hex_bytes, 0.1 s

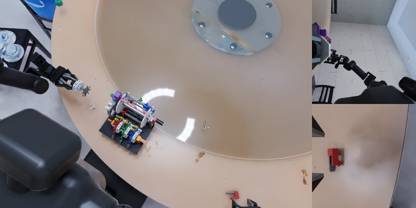R 375 933 -158, -1 94 33, -100 0 -3, 59. L -367 789 346, 83 -27 -50, -52 -1 -86, 26. Camera 1010, 0 95 30, 100 0 0

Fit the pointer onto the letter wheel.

7FF8068108008047F86F9800800800800800800FFF
